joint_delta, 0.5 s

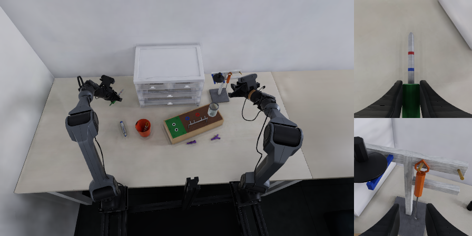R joints -22 100 -60 -83 -31 64, 477 -306 194, 83 30 -47, 35 -94 1, 26. L joints 9 130 -97 -32 47 62, 521 330 69, 40 -31 -87, -51 -86 7, 18. Camera -159 30 990, 50 -3 -87, -5 -100 1

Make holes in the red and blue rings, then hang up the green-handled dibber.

R554377665672498278505 L487396615491509361494
